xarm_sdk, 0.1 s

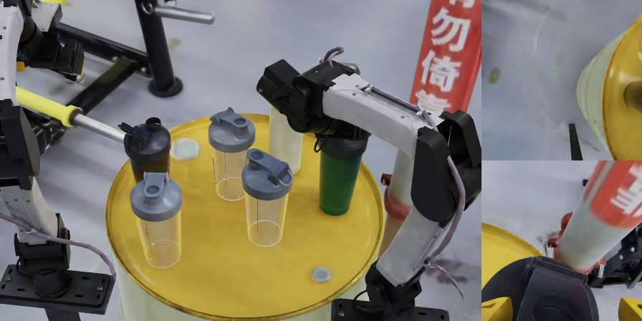R 271 -205 244, 69 -44 -57, -37 -90 24, 59. L 271 357 310, 47 0 -88, 0 -100 0, 94. Camera -702 -127 1043, 72 9 -69, 12 -99 0
right.set_servo_cartesian([270.5, -205.3, 243.7, 156.9, -51.7, -3.8])
right.set_gripper_position(533)
left.set_servo_cartesian([271.1, 356.8, 309.8, 179.8, -28.1, 0.3])
left.set_gripper_position(850)

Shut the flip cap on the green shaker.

right.set_servo_cartesian([279.2, -203.6, 265.8, 174.7, -47.8, -25.3])
right.set_gripper_position(538)
left.set_servo_cartesian([271.2, 356.8, 309.9, 179.8, -28.1, 0.2])
